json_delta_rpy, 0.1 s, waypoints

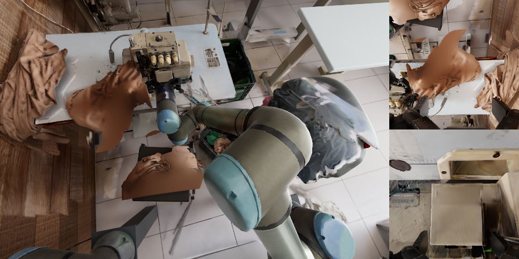R 692 95 95, 93 3 -38, -3 100 0, 87. L 373 412 436, 49 0 -87, 0 100 0, 88. Camera 229 64 702, 29 -12 -95, -15 -99 8

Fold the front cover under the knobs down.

{"right": {"position": {"x": 2.1, "y": 0.2, "z": 0.2}, "rotation": {"roll": -0.5, "pitch": 0.1, "yaw": 0.5}}}
